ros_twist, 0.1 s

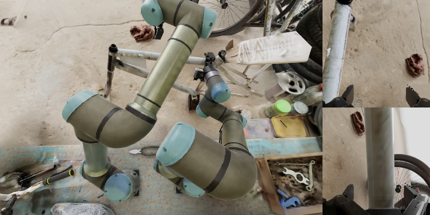R 620 -287 445, 91 -2 -42, 41 -17 90, 86. L 709 -15 584, 33 24 -91, 94 1 34, 88. Camera 70 1 1123, 38 -5 -92, -5 -100 3

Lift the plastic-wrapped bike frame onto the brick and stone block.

right_twist: {linear: {x: -0.148, y: 0.000, z: 0.077}, angular: {x: 0.04, y: 0.00, z: 0.00}}
right_gripper: {position: 0.087}
left_twist: {linear: {x: 0.000, y: 0.000, z: 0.000}, angular: {x: 0.00, y: 0.00, z: 0.00}}
left_gripper: {position: 0.088}
